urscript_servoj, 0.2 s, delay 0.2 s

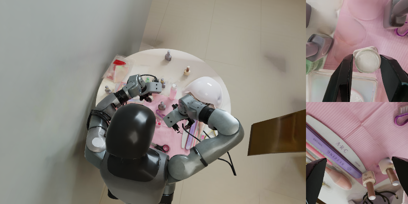R joints -122 -70 113 -23 20 12 62, 243 -131 100, -1 0 -100, 74 67 -1, 80. L joints -80 29 -52 26 -1 52 -69, 351 36 46, 8 -36 -93, -98 -18 -1, 32. Camera -82 -69 897, 44 9 -90, 21 -98 0
servoj([-2.1243, -1.2216, 1.9705, -0.3973, 0.3558, 0.2027, 1.0902]) # right
rq_move(5) # right
servoj([-1.3959, 0.5014, -0.9132, 0.4534, -0.0262, 0.9145, -1.2072]) # left
rq_move(156) # left

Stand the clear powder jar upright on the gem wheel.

rq_move(4) # right
servoj([-1.4189, 0.5128, -0.9103, 0.4364, -0.0309, 0.9446, -1.2420]) # left
rq_move(255) # left
